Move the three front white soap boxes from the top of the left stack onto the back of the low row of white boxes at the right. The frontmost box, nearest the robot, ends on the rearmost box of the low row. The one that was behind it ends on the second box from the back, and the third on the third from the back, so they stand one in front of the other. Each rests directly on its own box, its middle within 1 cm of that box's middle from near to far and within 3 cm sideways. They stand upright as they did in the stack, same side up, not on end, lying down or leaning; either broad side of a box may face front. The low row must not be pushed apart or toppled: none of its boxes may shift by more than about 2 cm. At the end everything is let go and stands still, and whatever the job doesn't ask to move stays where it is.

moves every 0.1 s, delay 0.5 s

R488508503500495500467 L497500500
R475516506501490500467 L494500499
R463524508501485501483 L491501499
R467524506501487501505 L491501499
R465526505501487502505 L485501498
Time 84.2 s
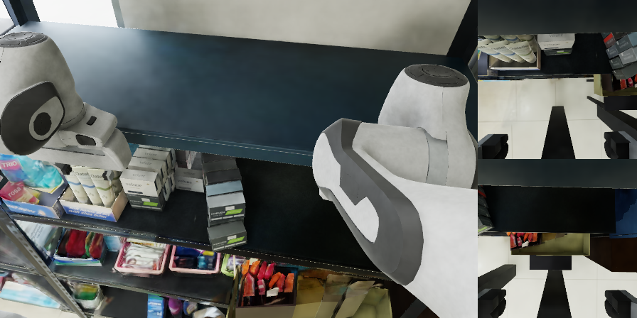C544 R561628347501600502599499484078e541545231 L425629370501600502599500484078e406545255

R465527506502487502500 L479502497
R460529507503485502500 L473502496
R467524505502488501500 L477502495
R466525503501488501500 L474503493
R464526503501488501500 L472504492
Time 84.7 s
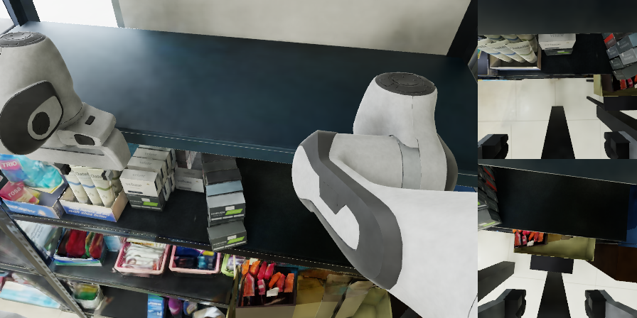C544 R553632349502600503600498495046e543545233 L424629370501600502599499485078e406545255

R459529504502486502500 L468504491
R467525502501489502500 L474504491
R466526502501489502500 L473504491
R464526502501489502500 L472504490
R459528503501488502500 L468504490
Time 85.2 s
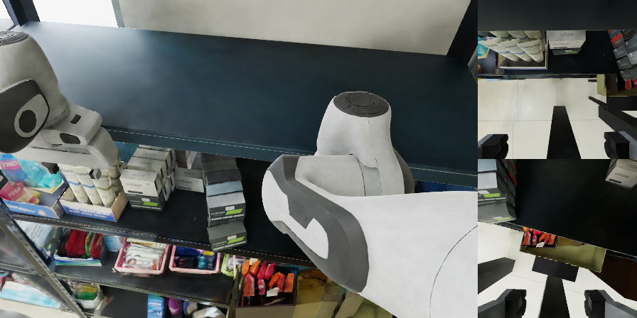C544 R541640351501600506599498510046e545543238 L417630370501600502599499485078e406545255

R467524501500491502500 L474504491
R465525502500490502500 L476504491
R463525504501490502500 L477504491
R458526505501488502500 L476504491
R465522504500491501500 L480504492
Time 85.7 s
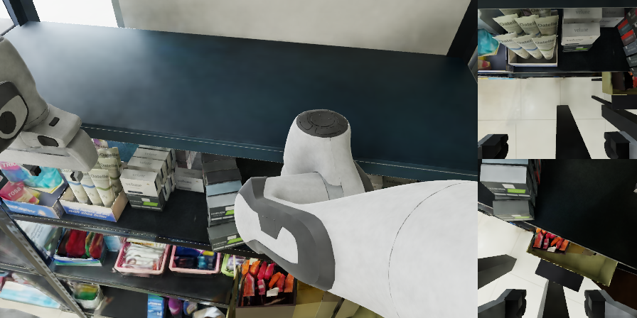C544 R528647352500600509597498524046e546541245 L408630370501600502599499485078e406545253

R463521507500490502500 L484503492
R461520511501489502500 L487503493
R455521514501487503500 L488503493
R464518511500490502500 L490503493
R463518514501489502500 L492503494
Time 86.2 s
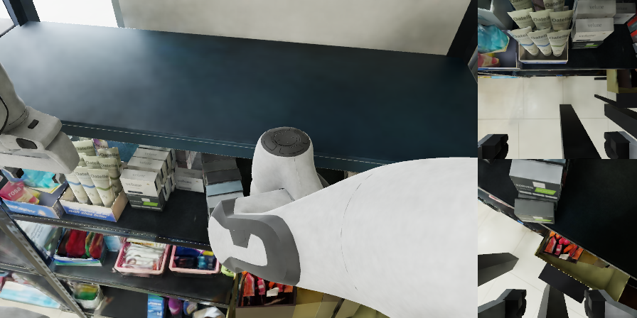C544 R515655353498599511593498536046e544539254 L400631368501600501599499486078e407546253

R461518517502487502500 L494503494
R457518519502485502500 L496503494
R454518521503484503500 L496503494
R453518523504483503500 L496503494
R458516523505484503500 L496502495
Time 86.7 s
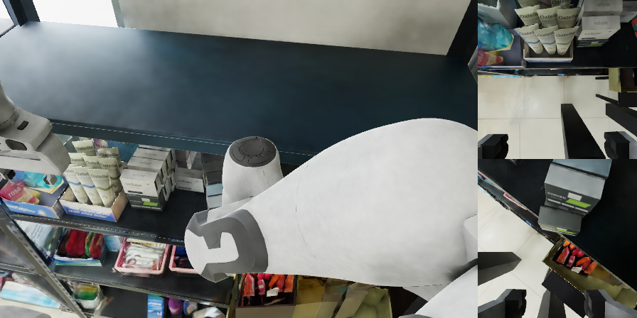C544 R502660356495599513588498548046e541538266 L396631368501600501599499486078e407546252

R458515524506484504500 L498501496
R456514525508483506500 L499500498
R462512522507486505500
R461513523508487506500
R459512525510488507500
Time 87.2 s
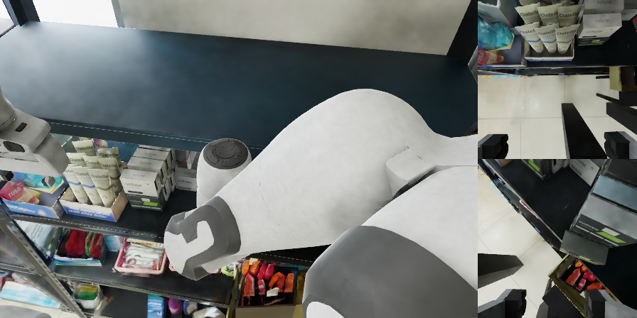C544 R488664362489598516579498562046e537540278 L395632367501600501599500485078e407546252

R463511522509489507500
R461512524510490508500
R460512526512491508500
R462511527512492508500
R460512529513493507500
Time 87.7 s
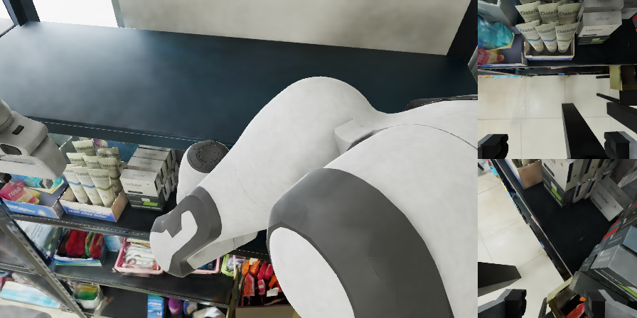C544 R474666370479595524568496573046e533544290 L395632366501600502599500484078e407547250

R460512531513493506500
R461511531514494505500
R470510524510495504500
R475510522509496503500
R479508521509496502500
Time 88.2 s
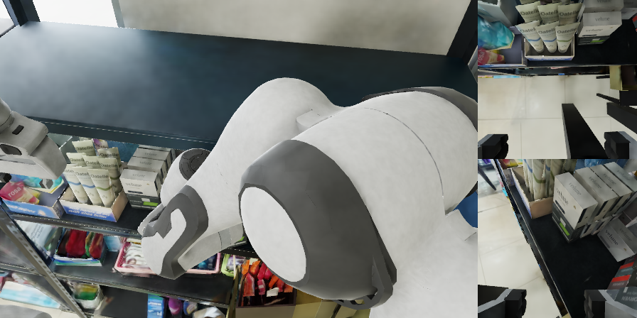C544 R462667377468588534561493579046e528548300 L395632366501600502599500484078e407547250

R481507520509497501500
R482507518508497501500
R484507515507497501500
R487507513506498501500
R489506511505499500500
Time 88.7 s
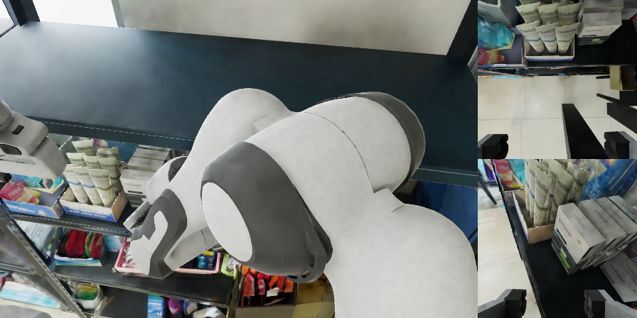C544 R450668385459580543558486580046e520555307 L395632366501600502599500484078e407547250

R490506510505499500500
R489506510505499500500
R490506509505499501500
R492506507504499500500
R495506506
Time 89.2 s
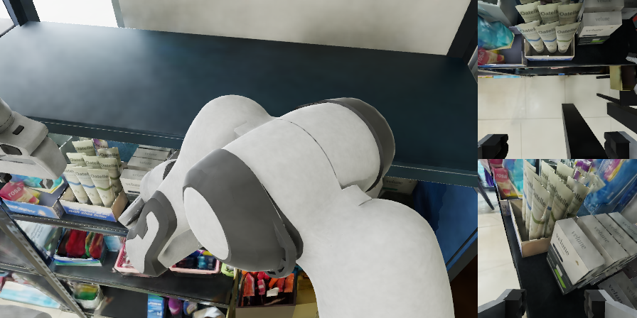C544 R444669391456575549556480580046e515560311 L395632366501600502599500484078e407547251

R497506504
R498505503
R498505503
R498504502
R498504502
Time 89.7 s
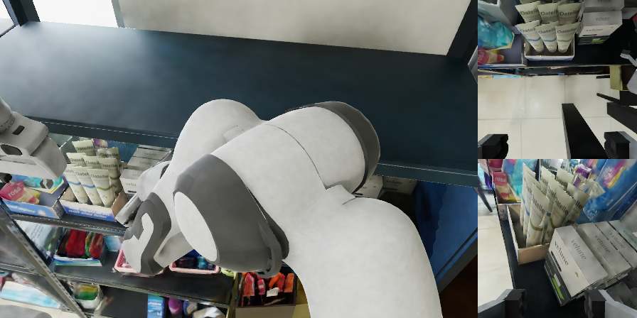C544 R442669393455573551555478580046e513562312 L395632366501600502599500484078e407546251

R498503501
R499502501
hold
hold
hold
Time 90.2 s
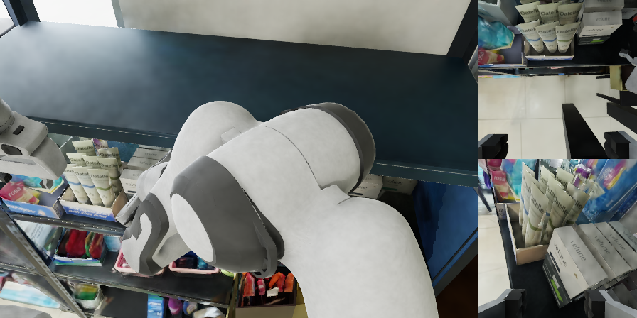C544 R441670394455572552555476580046e512563312 L395632366501600502599500484078e407546251

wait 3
R488502507504495497500
R476504516508490494500
R476505515507491495500
R470509520508489494500
R466512523510487492500
R473511521508489493500
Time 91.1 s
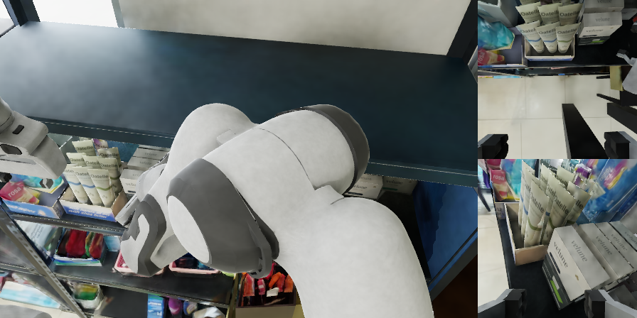C544 R441670395455572553554475580046e510564312 L395632366501600502599500484078e407546251

R469512523509488492500
R465513526510486490500
R472511522509489492500
R479512516505493494500
R488515510502496496500
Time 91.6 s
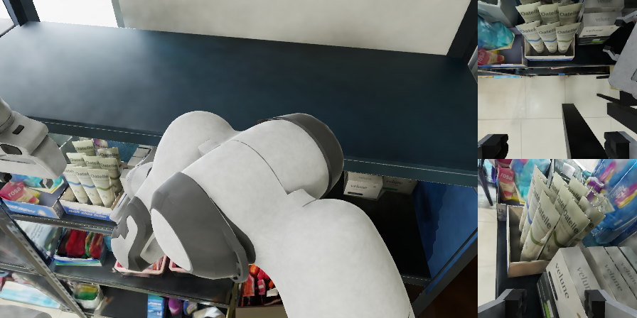C544 R432671400453569555543463583046e505570314 L395632366501600502599500484078e407546251

R496517506501497497500
R501518505
R509513502
R514508500
R520506499
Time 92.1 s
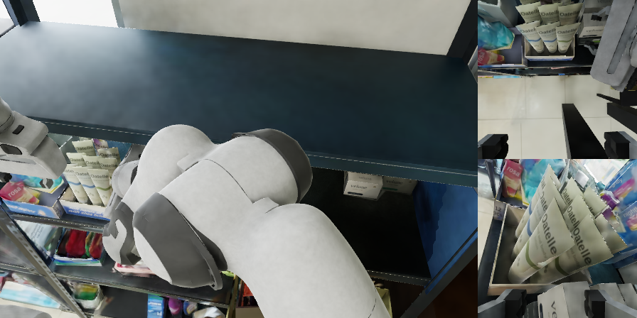C544 R423674405451566557530452582046e499577316 L395632366501600502599500484078e407546251

R525507497
R529507494
R531506491497500499500
R533506488496500498500
R534506485496500498500
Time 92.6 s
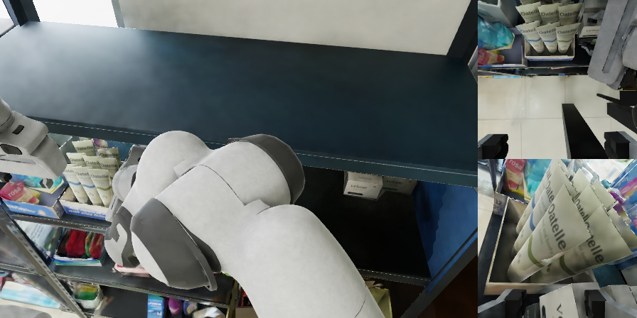C544 R422678406451566557528450582046e498581317 L395632366501600502599500484078e407546251

R528496485496500498500
R522486486495499498500
R518487488495500499533
R516489490495501500533
R522494493494505503519
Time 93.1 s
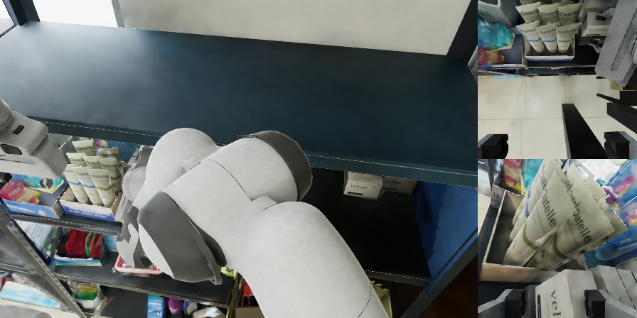C544 R428678407451564559528448580046e500580318 L395632366501600502599500484078e407546251

R526498494493507504500
R528499495492509506500
R522497494494507505500
R519496494494506505500
R516495493495506505500
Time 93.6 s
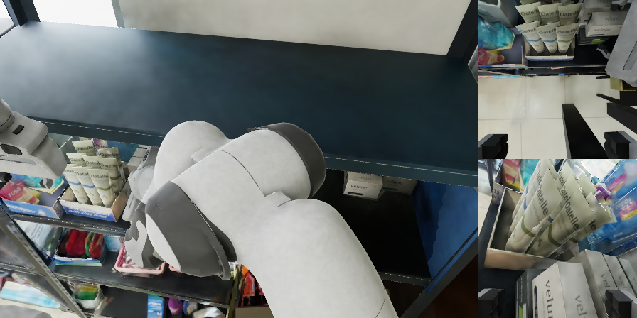C544 R433675406452565559529448580079e503576318 L395632366501600502599500484078e407546251

R515495493495506505500
R515495493495506505500
R514496493495506505500
R514496494495506505500
R514496494495505504500
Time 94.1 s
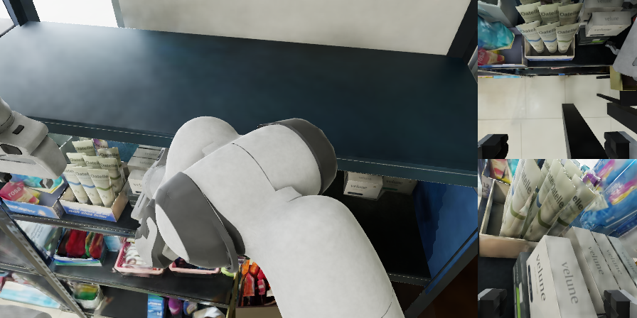C544 R441676407454566560537453580077e505575319 L395632366501600502599500484078e407546251

R511495493496504504500
R509494493497503503500
R506494492497502502500
R505494492497502502500
R504494492497501502500
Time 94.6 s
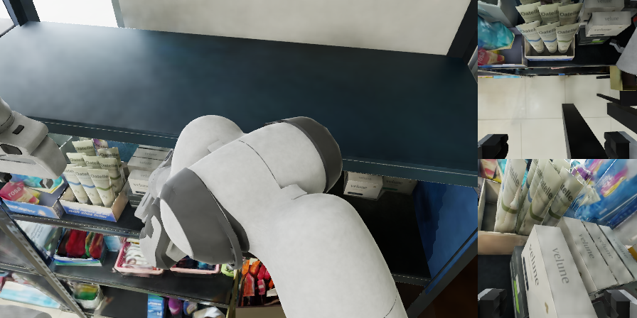C544 R444677407455565561544456579077e507574319 L395632366501600502599500484078e407546251

R504495492497501502500
R504495494497501502500
R504496496
R502498498
hold
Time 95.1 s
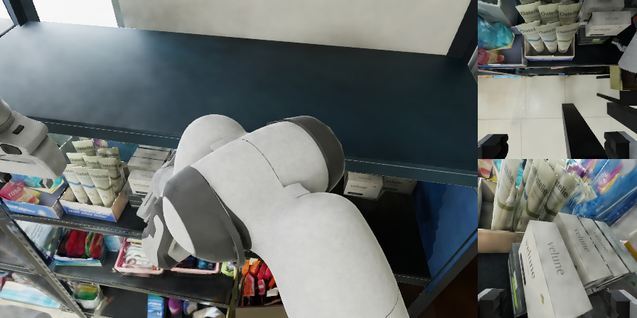C544 R446677407455565561546458578077e508574320 L395632366501600502599500484078e407546251

R499502500
R498502500
R499502501
R499502501
R499502502
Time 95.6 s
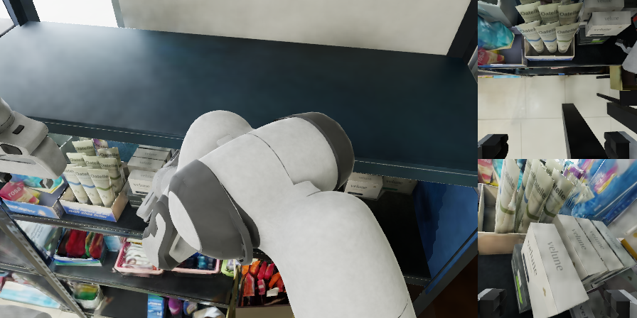C544 R447675406455565561548460578077e509572319 L395632366501600502599500484078e407546251

R499501502
R499501502
R499500502
R499500502
R501507510500499504500
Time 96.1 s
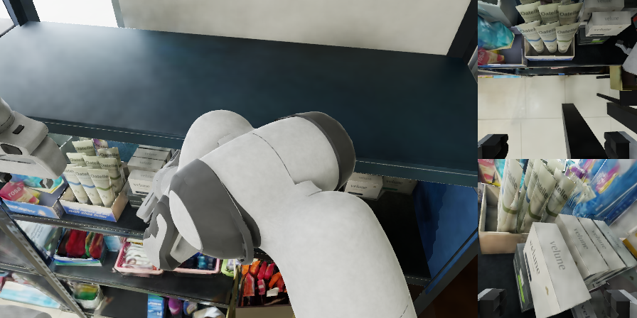C544 R447675405455566560547461579077e510572319 L395632366501600502599500484078e407546251

R502514519499499508500
R503517518497498511500
R503518516496498512500
R497518513496499509500
R490517512497500505500
R486512508
R486509505
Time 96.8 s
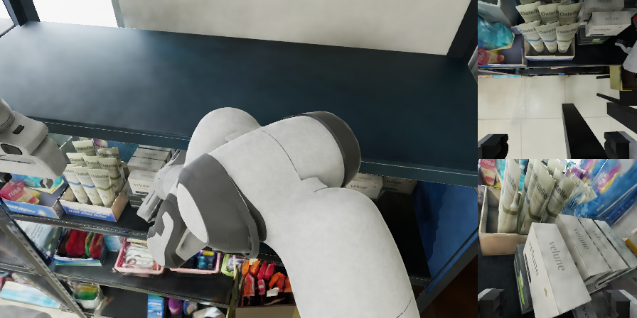C544 R447676406453566559547463580077e511572321 L395632366501600502599500484078e407546251

R486505497497501504494
R488504490494503507494
R489504487492504509489
R491505486490505509489
R493506485489505509494
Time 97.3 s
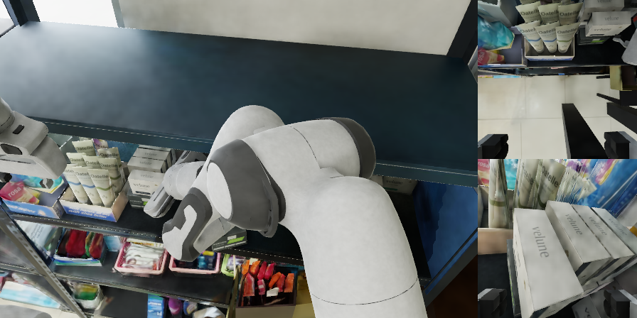C544 R449681411447565554549471582077e519578329 L395632366501600502599500484078e407546251

R493507483488505508500
R491508481488505508489
R490509480487506507489
R489510490491504505500
R489510501494502503500e505512508
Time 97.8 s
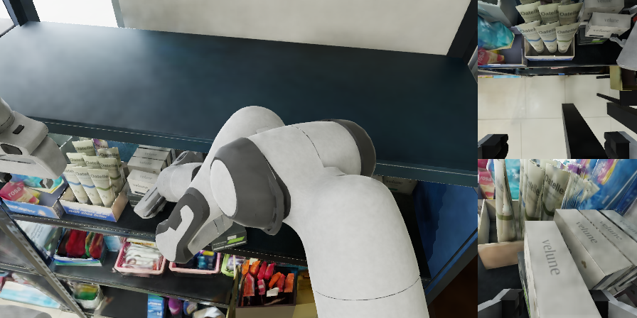C544 R444681408444565552553480582050e520579330 L395632366501600502599500484078e407546251

R493509506497502502495e504512509
R495508508499502502494
R497507506
R497508503
R497507502
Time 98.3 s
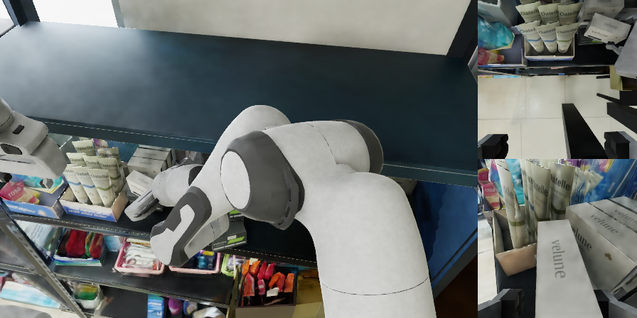C544 R440682403441567545559498580050e523579331 L395632366501600502599500484078e407546251

R497506502
R498505502501500500494
R498504502501500500494
R499502501501500500489
R500502500500500500489
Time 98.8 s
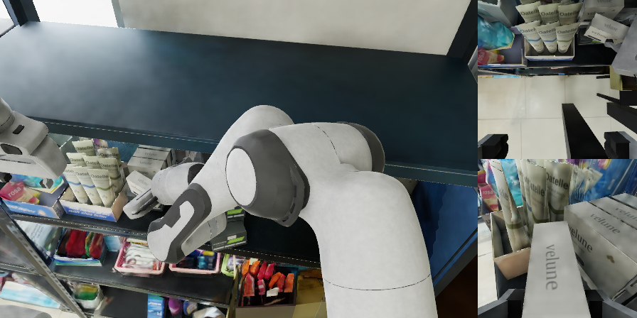C544 R439682404441567545561501579042e524580332 L395632366501600502599500484078e407546251

R500502499500500500489
R500502499500500500489
R500501499500500500494
R500501499500500500494
R504493492500500500494
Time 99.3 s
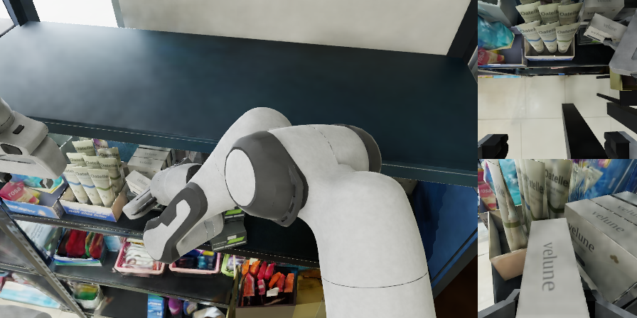C544 R439683405441567545561500579032e524581333 L395632366501600502599500484078e407546251

R508485484500500500504
R508485484
R508486486
R508486490
R508486493
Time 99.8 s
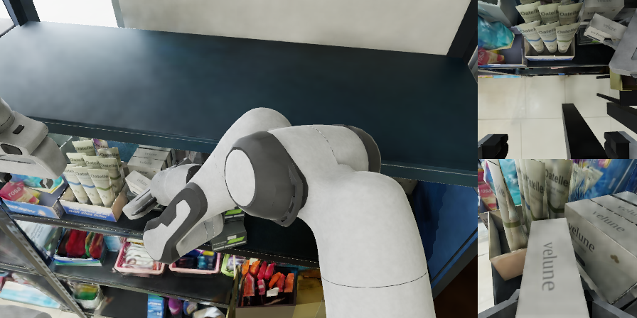C544 R439684405441567545561500579030e524582333 L395632366501600502599500484078e407546251

R508486494
R507486494
R506486495
R504489497
R502493498
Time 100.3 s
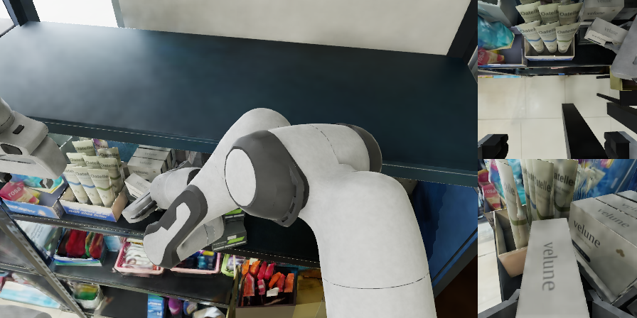C544 R439684402440567545561500580030e524580332 L395632366501600502599500484078e407546251

R501498499
hold
R499503501
R498503502
R498502502
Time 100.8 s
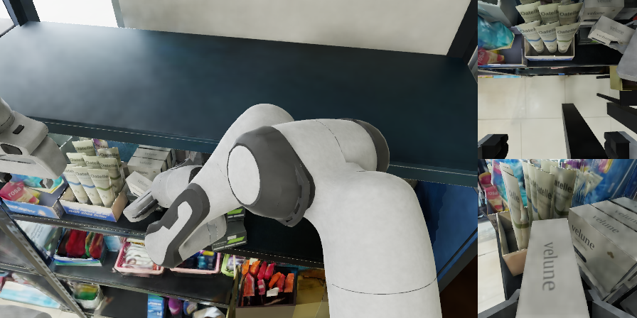C544 R441680401441567545560499580030e525577331 L395632366501600502599500484078e407546251

R498502502
R498502502
R498502502
R498502502
R498502502
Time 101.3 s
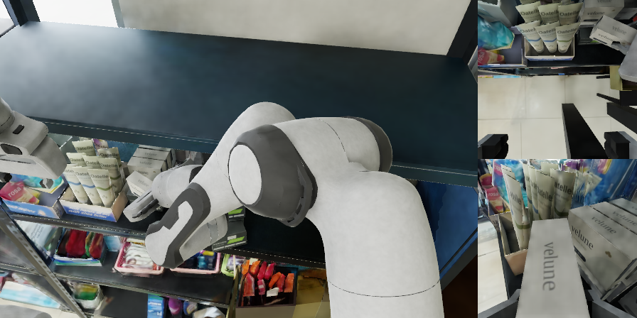C544 R441679400441567545561500579030e525576330 L395632366501600502599500484078e407546251

R498502502
R506495494499504494500
R515489485498509487500
R524481476498513485500
R530469467499514486500
R529467468500511489500
R539467471500512493500
R548470474501513496500
R551474477502514497500
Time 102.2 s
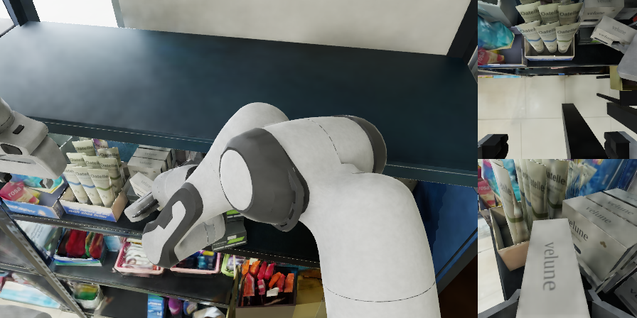C544 R443681400448571547566499575029e522574327 L395632366501600502599500484078e407546251

R554474479503515499500
R553473481504515501500
R554472482505515503500
R542477485504511502500
R543479489504512503500
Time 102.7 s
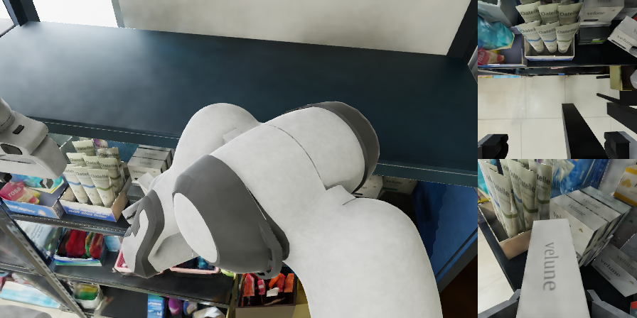C544 R452673392463576553577493563029e513561310 L395632366501600502599500484078e407546251

R545481492503514504500
R551480494504516505500
R542483494503512504500
R545485495502512504500
R548487496501513504500
